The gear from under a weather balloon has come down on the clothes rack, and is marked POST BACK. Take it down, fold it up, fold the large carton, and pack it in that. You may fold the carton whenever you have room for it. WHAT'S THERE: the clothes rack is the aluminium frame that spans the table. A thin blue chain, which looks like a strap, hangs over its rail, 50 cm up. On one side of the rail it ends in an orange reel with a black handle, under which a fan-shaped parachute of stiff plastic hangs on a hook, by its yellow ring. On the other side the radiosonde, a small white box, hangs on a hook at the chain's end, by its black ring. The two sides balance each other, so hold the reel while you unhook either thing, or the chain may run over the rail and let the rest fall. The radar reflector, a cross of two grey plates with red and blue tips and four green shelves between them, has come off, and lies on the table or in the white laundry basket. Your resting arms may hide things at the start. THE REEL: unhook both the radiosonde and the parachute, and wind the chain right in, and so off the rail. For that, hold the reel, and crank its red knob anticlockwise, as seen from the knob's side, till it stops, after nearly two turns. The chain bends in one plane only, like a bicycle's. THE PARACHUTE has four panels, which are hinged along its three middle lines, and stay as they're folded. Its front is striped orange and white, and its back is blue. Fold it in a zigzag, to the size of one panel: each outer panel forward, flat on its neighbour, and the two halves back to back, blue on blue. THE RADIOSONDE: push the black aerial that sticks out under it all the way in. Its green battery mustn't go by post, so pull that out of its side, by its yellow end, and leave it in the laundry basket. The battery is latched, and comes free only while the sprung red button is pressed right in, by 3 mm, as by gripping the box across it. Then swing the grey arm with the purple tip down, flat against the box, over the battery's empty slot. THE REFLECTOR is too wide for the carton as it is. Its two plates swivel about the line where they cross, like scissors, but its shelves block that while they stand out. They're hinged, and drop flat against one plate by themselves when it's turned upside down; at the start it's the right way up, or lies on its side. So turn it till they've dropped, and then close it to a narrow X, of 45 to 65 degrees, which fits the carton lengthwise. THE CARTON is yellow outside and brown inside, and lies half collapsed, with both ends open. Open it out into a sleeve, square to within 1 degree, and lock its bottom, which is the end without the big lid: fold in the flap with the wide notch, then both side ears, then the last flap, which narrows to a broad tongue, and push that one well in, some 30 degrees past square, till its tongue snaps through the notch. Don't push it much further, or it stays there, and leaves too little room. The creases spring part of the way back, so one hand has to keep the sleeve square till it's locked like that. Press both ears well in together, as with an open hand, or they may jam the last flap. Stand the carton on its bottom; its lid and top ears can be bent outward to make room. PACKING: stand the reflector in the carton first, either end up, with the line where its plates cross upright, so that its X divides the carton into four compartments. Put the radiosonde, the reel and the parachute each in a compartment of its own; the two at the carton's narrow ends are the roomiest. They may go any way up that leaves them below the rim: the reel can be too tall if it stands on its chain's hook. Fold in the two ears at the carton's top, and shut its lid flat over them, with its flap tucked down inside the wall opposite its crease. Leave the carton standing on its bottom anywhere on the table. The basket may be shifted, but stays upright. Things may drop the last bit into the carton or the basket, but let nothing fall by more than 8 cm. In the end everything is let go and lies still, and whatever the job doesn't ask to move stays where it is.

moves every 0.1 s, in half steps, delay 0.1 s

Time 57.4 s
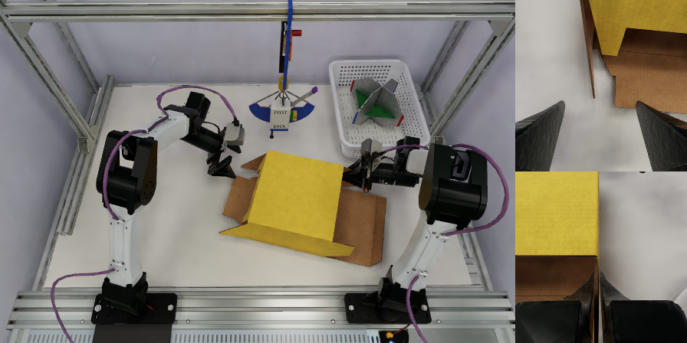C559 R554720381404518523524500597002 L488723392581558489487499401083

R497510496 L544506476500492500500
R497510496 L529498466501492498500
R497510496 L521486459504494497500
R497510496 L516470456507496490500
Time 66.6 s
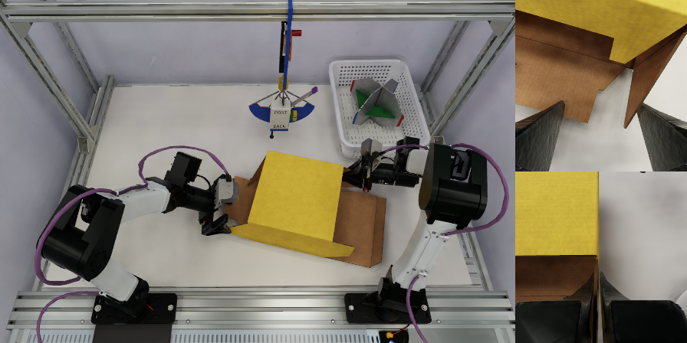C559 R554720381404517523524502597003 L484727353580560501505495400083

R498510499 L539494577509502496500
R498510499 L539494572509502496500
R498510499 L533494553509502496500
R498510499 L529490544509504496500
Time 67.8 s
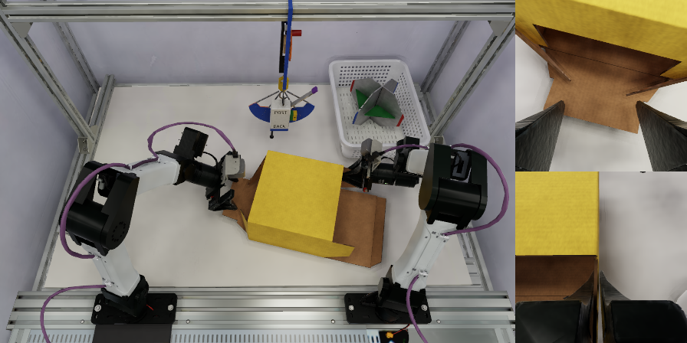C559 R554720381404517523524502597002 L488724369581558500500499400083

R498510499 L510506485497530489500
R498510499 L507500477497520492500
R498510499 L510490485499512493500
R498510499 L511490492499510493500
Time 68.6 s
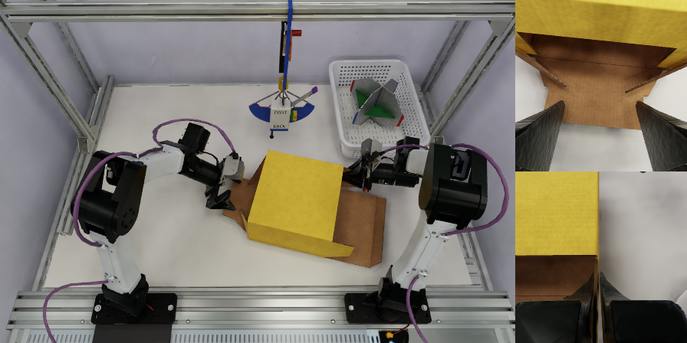C559 R554720381404517523524502597002 L488725368581557489488498401083

R498510499 L512490499499506493500
R498510499 L512490499499506493500
R498510499 L512490499499506493500
R498510499 L512490499499506493500
R498510499 L511490501499506493500
R498510499 L511490501499506493500
R498510499 L511492501499506493500
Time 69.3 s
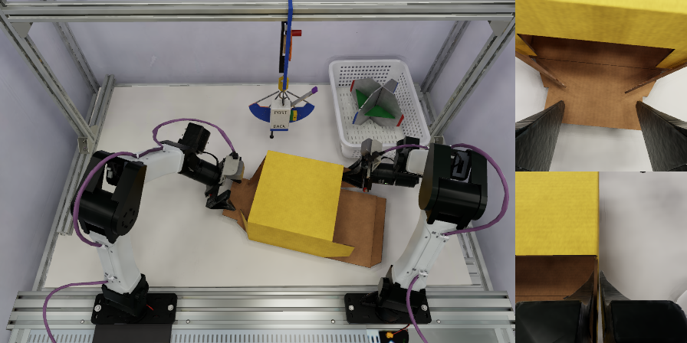C559 R554720381404517523524502597002 L488725368582556488487498401083

R498510499 L508496497498504495500
R498510499 L508498497498504495500
R498510499 L507498499500504496500
R498510499 L507498499500504496500
R498510499 L507498499500504496500
R498510499 L507498499500504496500
R498510499 L507498499500504496500
R498510499 L507498499
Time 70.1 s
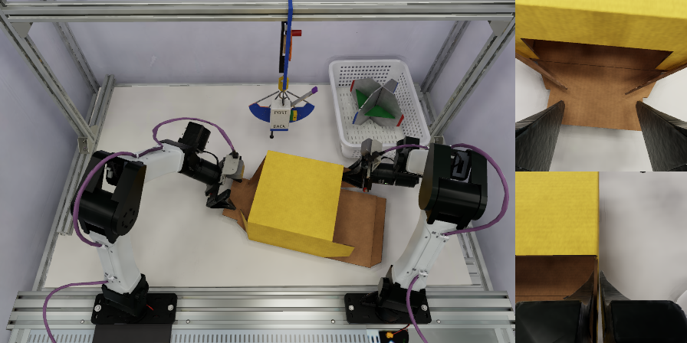C559 R554720381404517523524502597002 L488724368582555488486499401083

R498510499 L506500501
R498510499 L504500500
R498510499
R498510499
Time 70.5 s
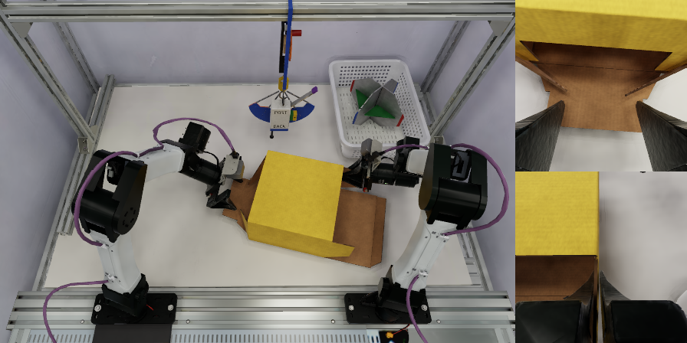C559 R554720381404517523524502597002 L489724368583554487485499401083

R498510499
R498510499 L502502505500506500500
R498510499 L502506510500510500500
R498510499 L500506509498510499500
R498510499 L496506500497508501500
R498510499 L493504492
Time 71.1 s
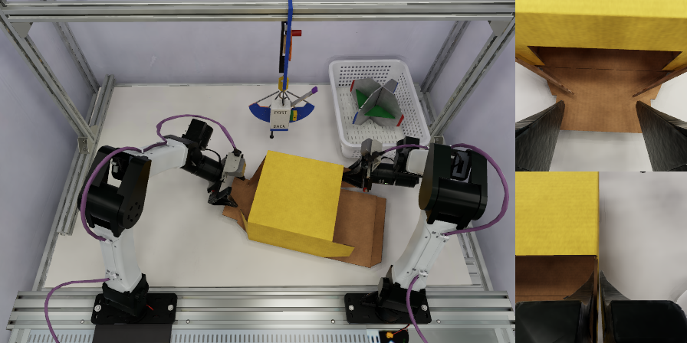C559 R554720381404517523524502597002 L490725370583554484481500402083

R498510499 L494500495
R498510499 L496500495
R498510499 L496500498
R498510499 L496500500
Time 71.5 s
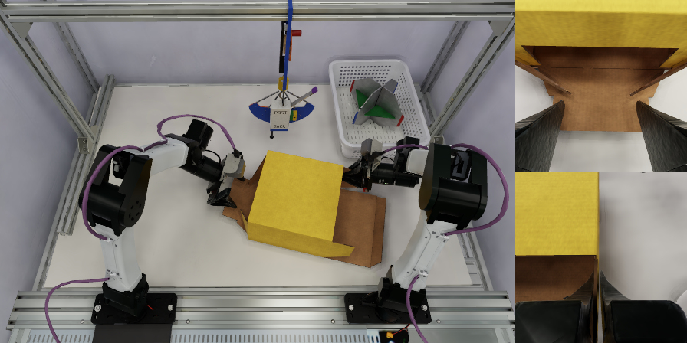C559 R554720381404517523524502597002 L490725370582554483480499402083

R498510499
R498510499
R498510499 L496500500
R498510499
R498510499
R498510499 L504504497
R498510499 L511508497499500497500
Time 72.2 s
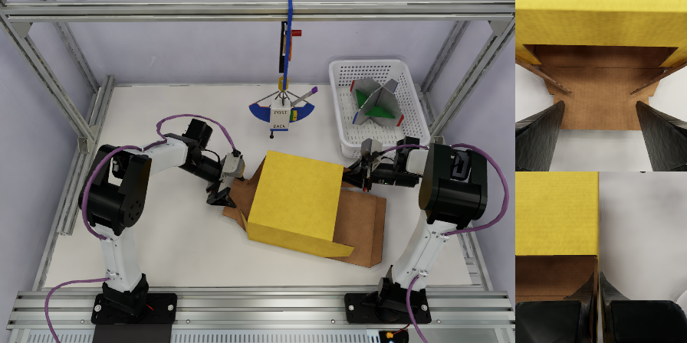C559 R554720381404517523524502597002 L489725370582554483480499402083

R498510499 L516510495499502497500
R498510499 L521512490497504496500
R498510499 L519510490
R498510499 L521510490
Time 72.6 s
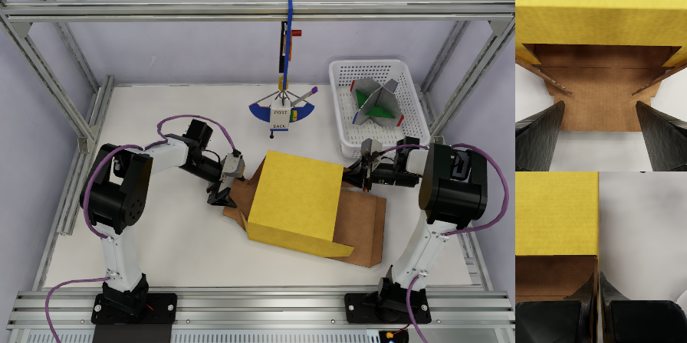C559 R554720381404517523524502597002 L490726370583553482480499402083

R498510499 L523508490500502496500
R498510499 L522506491
R498510499 L523508490497502496500
R498510499 L521514486495502497500
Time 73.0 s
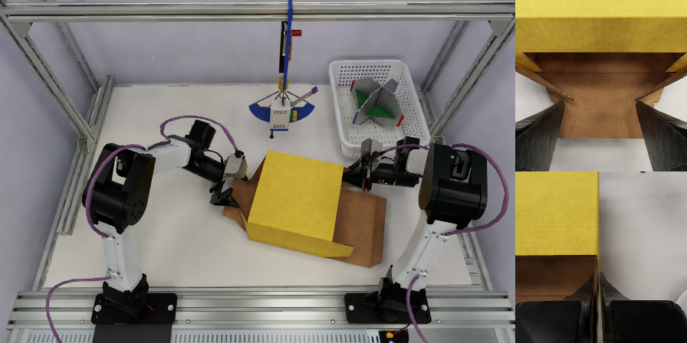C559 R554720381404517523524502597002 L492726370583552482478501402083

R498510499 L518514482494502499500
R498510499 L515512485
R498510499 L512508486
R498510499 L510508485
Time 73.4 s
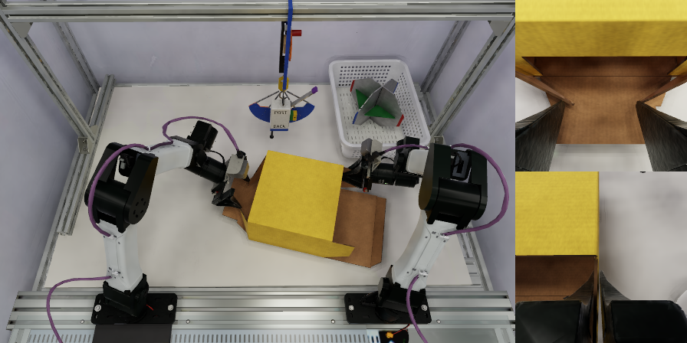C559 R554720381404517523524502597002 L493727370584551481478501402083

R498510499 L510508485
R498510499 L510508485
R498510499 L510508485
R498510499 L510508485
R498510499 L510508485
R498510499 L507508486
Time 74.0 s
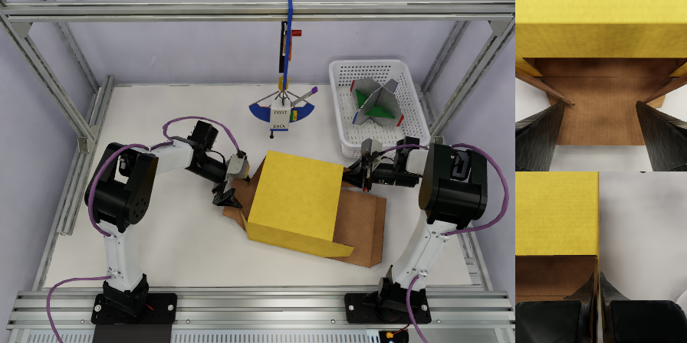C559 R554720381404517523524502597002 L493727370584551482478500402083

R498510499 L505506487
R498510499 L502504488
R498510499 L502504488
R498510499 L502504488
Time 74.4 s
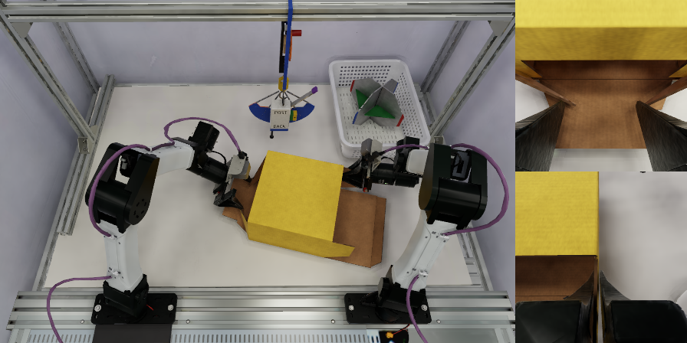C559 R554720381404517523524502597003 L494727370584551482478501402083

R498510499 L502506488
R498510499 L502504488
R498510499 L499504488
R498510499 L499504488
R498510499 L499504488
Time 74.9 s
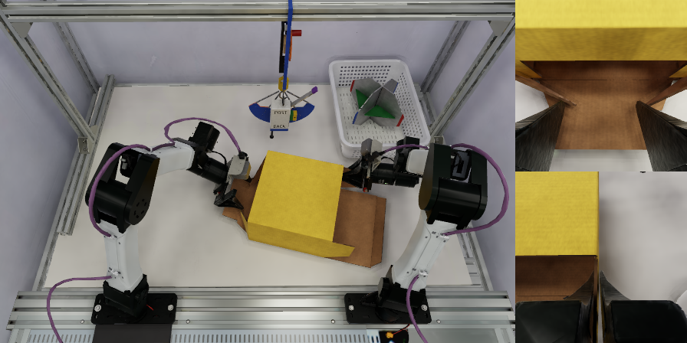C559 R554720381404517523524502597002 L494727370584551482478501402083

R498510499 L499504488
R498510499 L499504488
R498510499 L499504488
R498510499 L499504488
R498510499 L498502490
R498510499 L499502493
R498510499 L499500493
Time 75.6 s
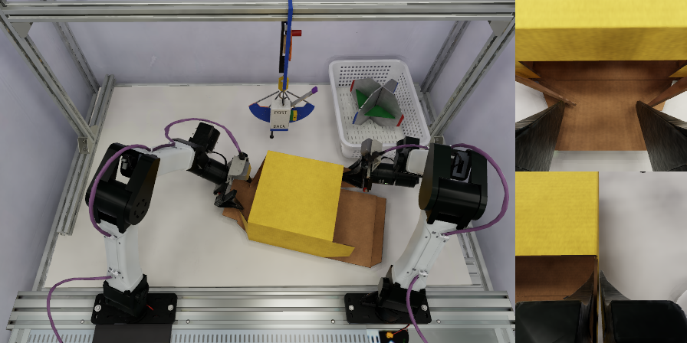C559 R554720381404517523524502597003 L494728370584551481478501402083

R498510499 L499500493
R498510499 L491498495
R498510499 L482494495
R498510499 L475490496498502504500
R498510499 L468488497
R498510499 L473486500
R498510499 L473486509
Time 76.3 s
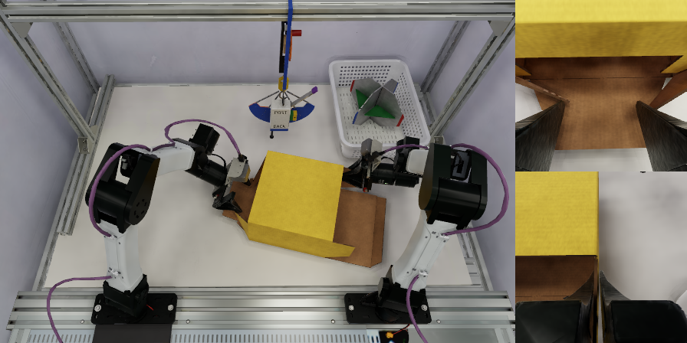C559 R554720381404517523524502597003 L493728367583552479476498403083

R498510499 L474488516
R498510499 L476492519506498497500
R498510499 L477496522507496495500
R498510499 L480500521509496496500
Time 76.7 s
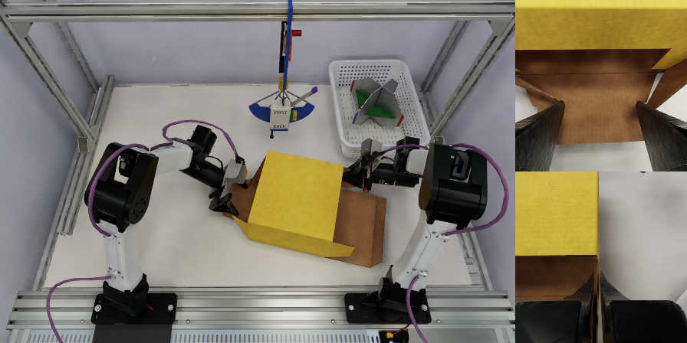C559 R554720381404517523524502597003 L491728366583551477476496403083

R498510499 L483500520508498497500
R498510499 L484500519507498499500
R498510499 L486498522507498499500
R498510499 L486496522507496499500
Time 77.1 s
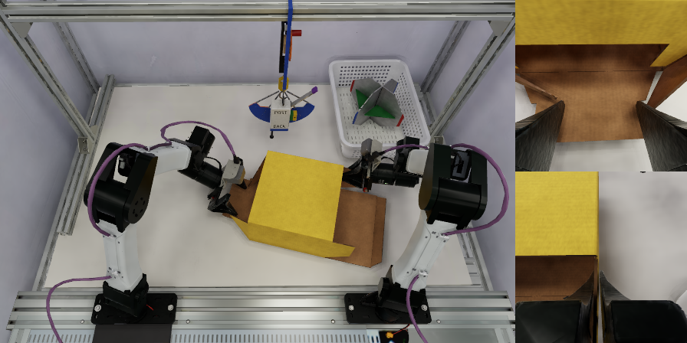C559 R554720381404517523524502597003 L490729365583551477475496403083

R498510499 L486496522507496499500
R498510499 L486496522507496499500
R498510499 L486496522507496499500
R498510499 L486496522507496499500
R498510499 L486496522507496499500
R498510499 L486496522507496499500
R498510499 L486496522507496499500
R498510499 L487496520507498499500
R498510499 L493496514505498498500
R498510499 L497496510
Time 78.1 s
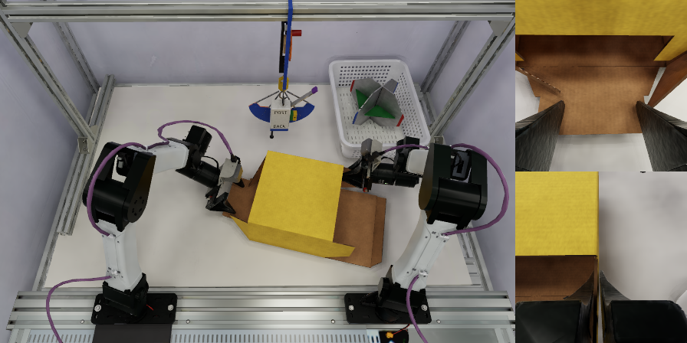C559 R554720381404517523524502597003 L489729367583551479477497403083

R498510499 L501496507
R498510499 L502496505
R498510499 L501496507
R498510499 L502496505
R498510499 L502496505
R498510499 L502496505
R498510499 L502496505
R498510499 L502496505
R498510499 L502496505
R498510499 L502496505
R498510499 L502496505
R498510499 L502496505
R498510499 L500496504
R498510499 L500496504
R498510499 L500496504
R498510499 L500496504
R498510499 L497492510502500501500
R498510499 L494486515
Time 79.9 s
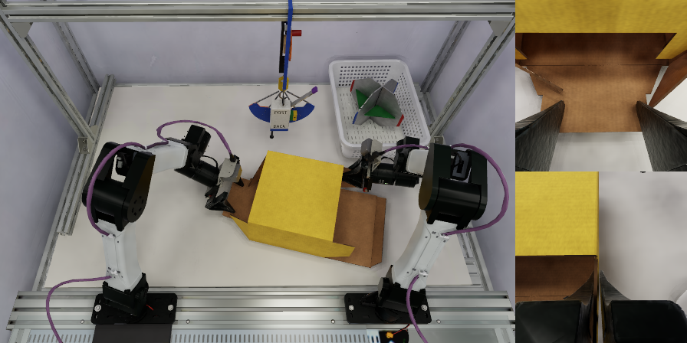C559 R554720381404517523524502597003 L488729368584551479477498403083

R498510499 L491484518503500504500
R498510499 L486484513
R498510499 L481490502496502507500
R498510499 L476492494495502509500
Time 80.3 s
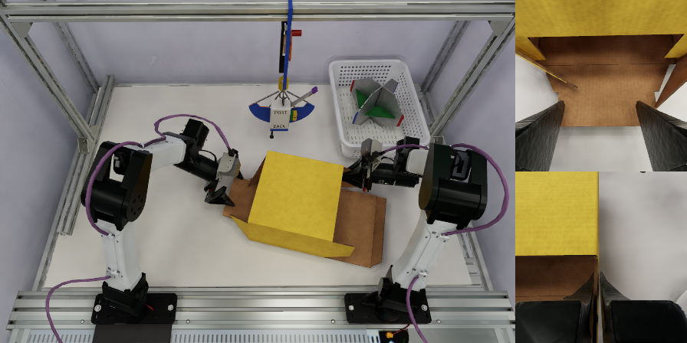C559 R554720381404517523524502597003 L488725371584551481477502403083

R498510499 L475494492495502509500
R498510499 L474498489495500509500
R498510499 L475498487495500509500
R498510499 L480498492498500508500
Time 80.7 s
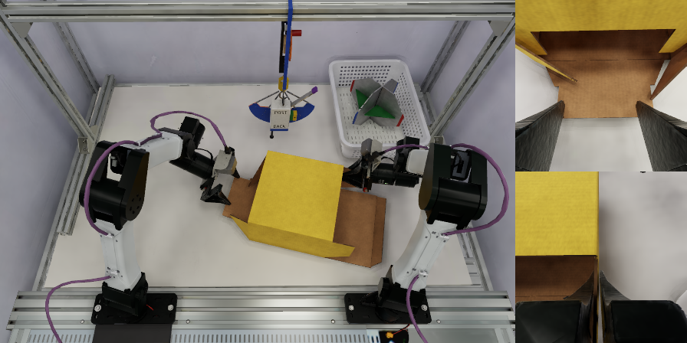C559 R554720381404517523524502597003 L485724371584551480477500403083

R498510499 L486496493498500508500
R498510499 L489496494501500507500
R498510499 L493496496501500507500
R498510499 L492496498501500507500
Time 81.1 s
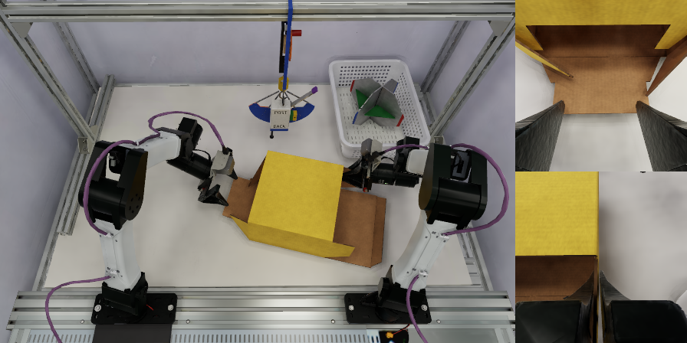C559 R554720381404517523524502597003 L484724371583551480477499403083

R498510499 L492496498501500507500
R498510499 L492496498501500507500
R498510499 L494496499502500505500
R498510499 L494496499503500506500
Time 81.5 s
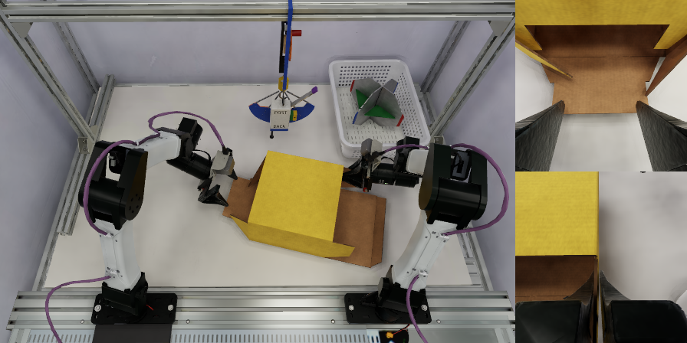C559 R554720381404517523524502597003 L484724370583551479477499403083

R498510499 L494496499503500506500
R498510499 L494496499503500506500
R498510499 L494496499503500506500
R498510499 L494496499503500506500
R498510499 L494496499503500506500
R498510499 L494496499
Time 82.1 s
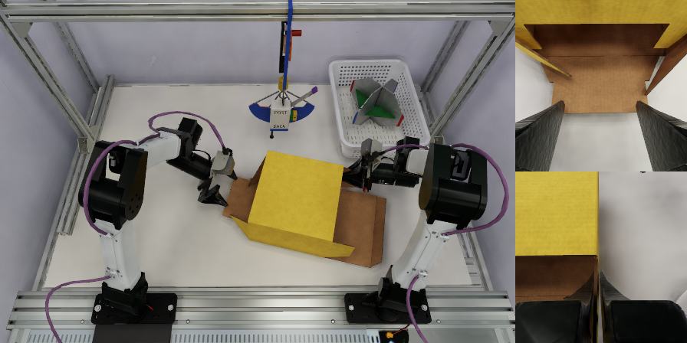C559 R554720381404517523524502597003 L484724370583552479477498403083

R498510499 L496494498
R498510499 L498496499
R498510499
R498510499
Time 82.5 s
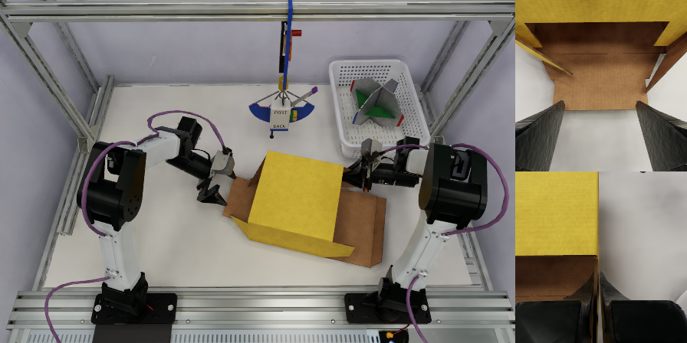C559 R554720381404517523524502597003 L483724371582554480477499403083

R498510499
R498510499 L494502486498492499500
R498510499 L486506475498484499500
R498510499 L483510464498478499500
R498510499 L483510468498474499500
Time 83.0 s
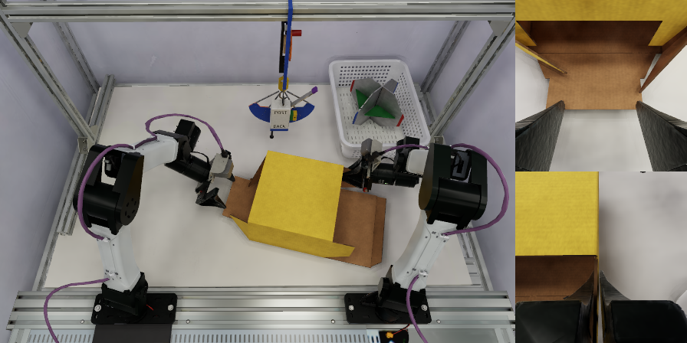C559 R554720381404517523524502597003 L482724367582554482479499402083

R498510499 L495514484501472498500
R498510499 L504518493499472497500
R498510499 L514520498499474497500
R498510499 L525520504500478496500
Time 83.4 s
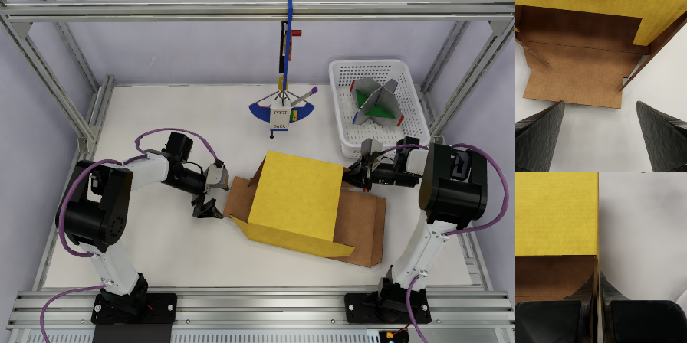C559 R554720381404517523524502597003 L480725362584554491491498400083

R498510499 L531516509500482496500
R498510499 L536514514500486496500
R498510499 L536510521502488496500
R498510499 L534510522501490498500
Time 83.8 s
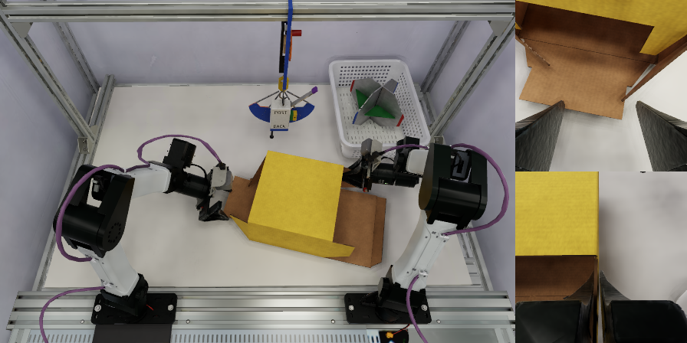C559 R554720381404517523524502597003 L483727363585553498498499400083

R498510499 L532514517498492499500
R498510499 L530518516496494498500
R498510499 L525518513495496497500
R498510499 L524518515495496497500
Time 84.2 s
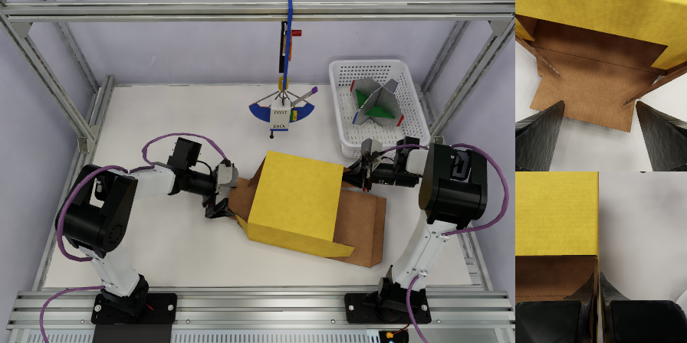C559 R554720381404517523524502597003 L486727365585553501501500400083

R498510499 L525516517
R498510499 L526510520
R498510499 L528510524
R498510499 L528510524502498496500
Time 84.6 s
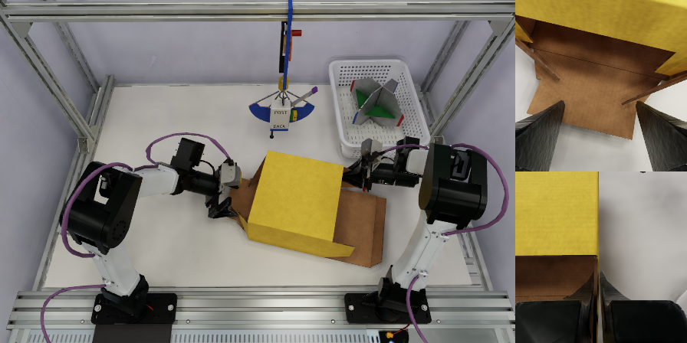C559 R554720381404517523524502597003 L488728365585553501502498400083

R498510499 L527510525
R498510499 L522508523
R498510499 L519508519
R498510499 L516508517
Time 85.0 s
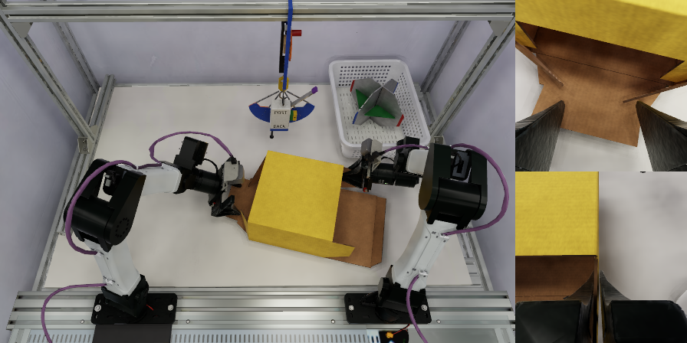C559 R554720381404517523524502597003 L490728367585552501502498400083

R498510499 L515508515
R498510499 L516508513
R498510499 L516508513
R498510499 L516508513
R498510499 L514508512
R498510499 L514508512
R498510499 L512508511
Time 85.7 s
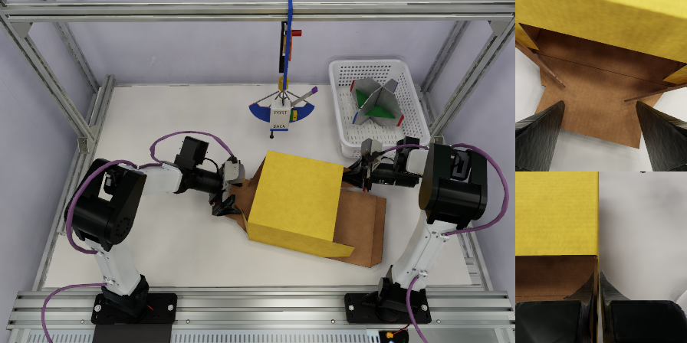C559 R554720381404517523524502597003 L490728367585552501503498400083

R498510499 L511506510
R498510499 L511506510
R498510499 L509506509
R498510499 L509506509
R498510499 L509506509
R498510499 L509506509
R498510499 L509506509
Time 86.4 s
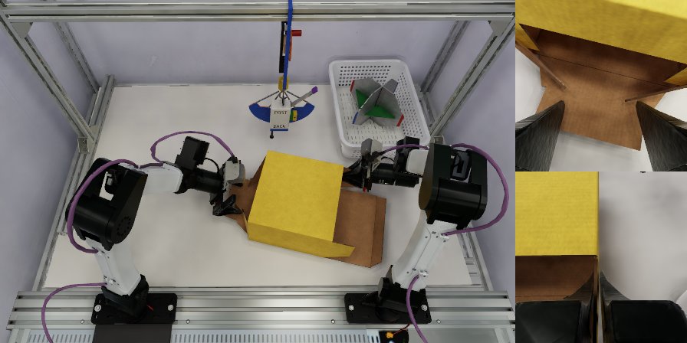C559 R554720381404517523524502597003 L490728367585552501503498400083

R498510499 L509504509
R498510499 L508500506
R498510499 L506496505
R498510499 L504496505
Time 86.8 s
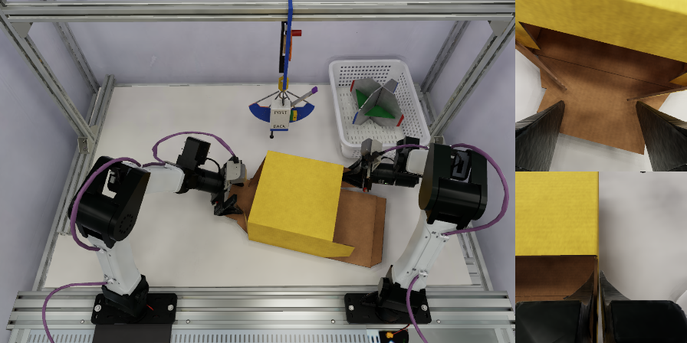C559 R554720381404517523524502597003 L491729368586552501503498400083

R498510499 L504496505
R498510499 L504496505
R498510499 L503496504
R498510499 L503496504
R498510499 L503496504
R498510499 L503496504
R498510499 L505496507501504498500
R498510499 L508496511
R498510499 L511496510501510498500
R498510499 L507498499501514498500
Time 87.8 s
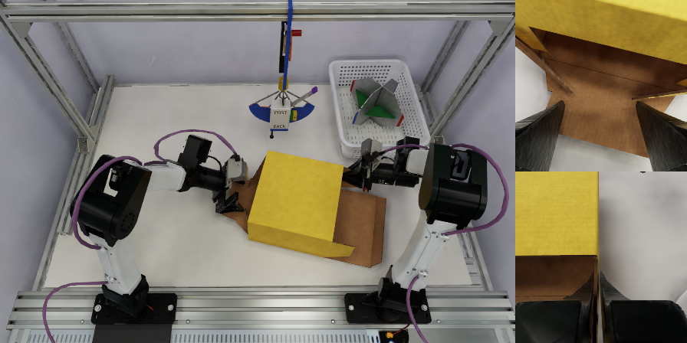C559 R554720381404517523524502597003 L492729370586552502503499400083

R498510499 L507500490498518499500
R498510499 L505504478496522500500
R498510499 L502508470491524500500
R498510499 L502508465489526499500
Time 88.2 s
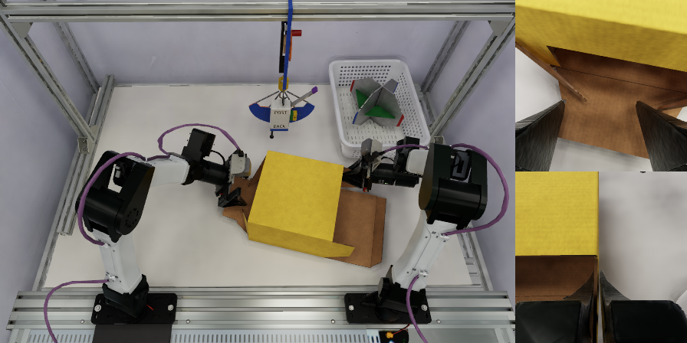C559 R554720381404517523524502597003 L494728374586552500498503400083

R498510499 L504508462489526499500
R498510499 L505506460488526496500
R498510499 L507504456488526496500
R498510499 L504502457488526496500
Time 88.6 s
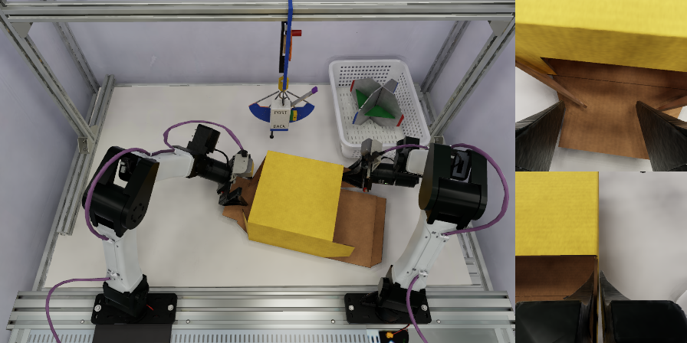C559 R554720381404517523524502597003 L496728373585552492489503401083

R498510499 L501502460488522496500
R498510499 L497502462488516496500
R498510499 L495502461487512495500
R498510499 L497502462487510495500
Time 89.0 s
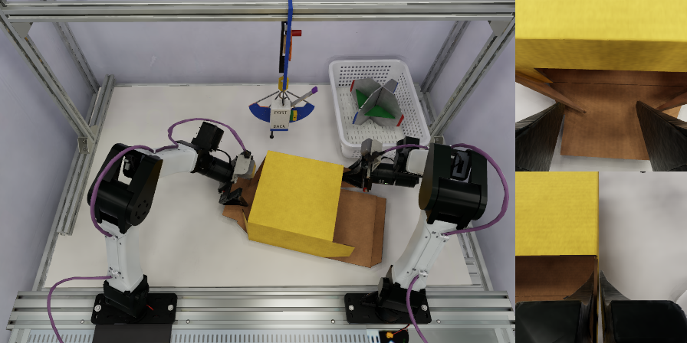C559 R554720381404517523524502597003 L497728373584553487482504402083

R498510499 L497500462485508494500
R498510499 L497500462485508494500
R498510499 L497500462485508494500
R498510499 L497500462485508494500
R498510499 L497500462485508494500
R498510499 L497500462485508494500
R498510499 L497500462485508494500
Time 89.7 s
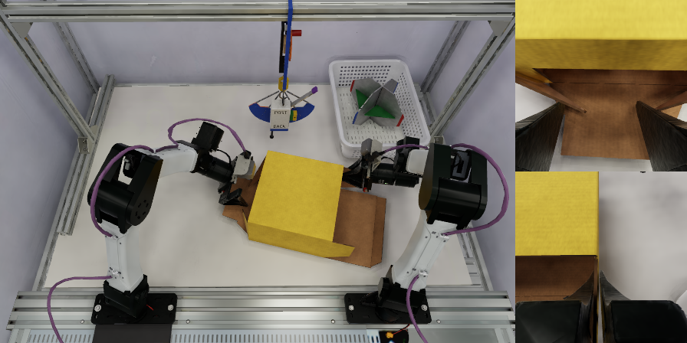C559 R554720381404517523524502597003 L497728373584553487481505402083

R498510499 L498500465485506494500
R498510499 L497500467485504494500
R498510499 L498500470484504496500
R498510499 L499500472486502497500
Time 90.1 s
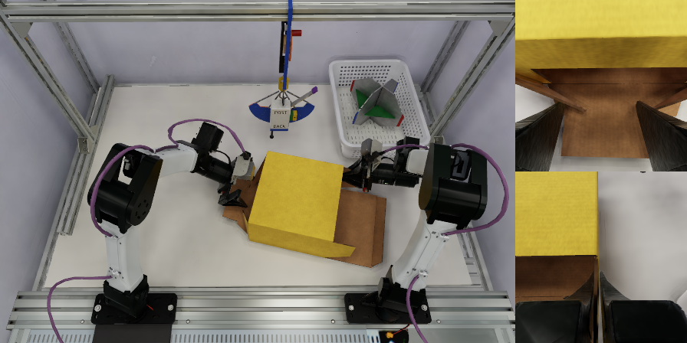C559 R554720381404517523524502597003 L497728372584552485479505402083

R498510499 L498500474486502497500
R498510499 L498502478488502498500
R498510499 L498502478488502496500
R498510499 L498502478490502497500
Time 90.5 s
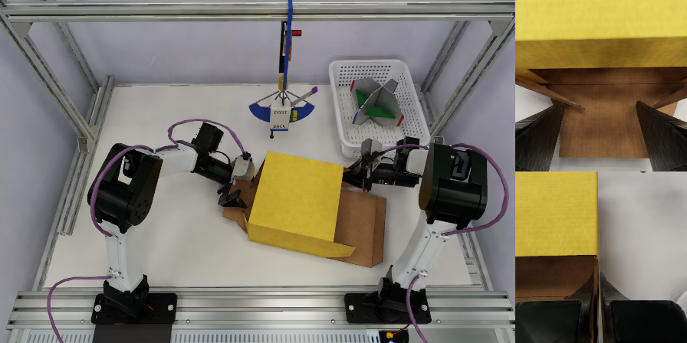C559 R554720381404517523524502597003 L497728371584551484479503402083

R498510499 L498502481490500497500
R498510499 L498502481490500497500
R498510499 L498502481489500499500
R498510499 L497502480489502499500
R498510499 L497502480489502499500
R498510499 L498502481490500497500
R498510499 L499502484492500498500
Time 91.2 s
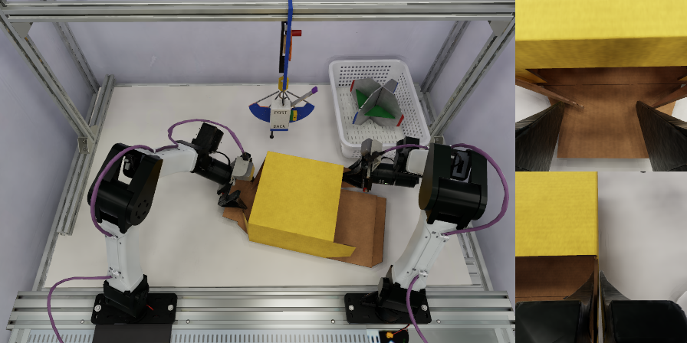C559 R554720381404517523524502597003 L497728370584551483478503402083

R498510499 L498502486492500498500
R498510499 L498502483491500500500
R498510499 L489502487491500500500
R498510499 L480500492491500500500
R498510499 L472500497491500500500
R498510499 L468498501493500501500
R498510499 L464498508
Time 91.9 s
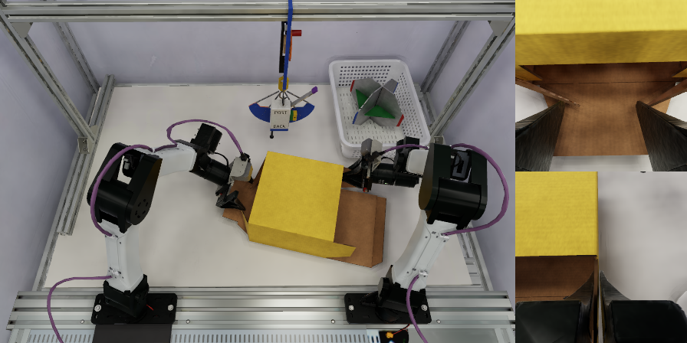C559 R554720381404517523524502597003 L495728369584550481477501403083

R498510499 L462498512
R498508499 L460498513500496504500
R498508499 L461498514500494504500
R498508499 L461498509500488504500
